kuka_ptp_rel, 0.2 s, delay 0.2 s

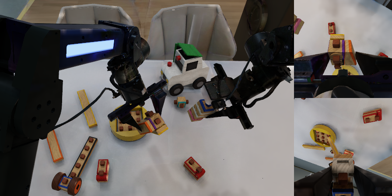R joints -3 98 62 -45 -34 -105, 326 -167 251, 11 57 -82, -96 -17 -24, 31. L joints -32 132 103 -66 23 -55, 331 -16 213, -28 -32 -91, -47 87 -16, 58. Camera 5 27 702, 64 -7 -76, -11 -99 0

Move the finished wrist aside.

R: PTP_REL {A1 2.23, A2 1.79, A3 3.41, A4 -3.10, A5 -2.15, A6 -6.36}
R: GRIP(0.0)
L: PTP_REL {A1 0.72, A2 -0.18, A3 0.41, A4 -2.75, A5 0.19, A6 -6.12}
L: GRIP(17.1)
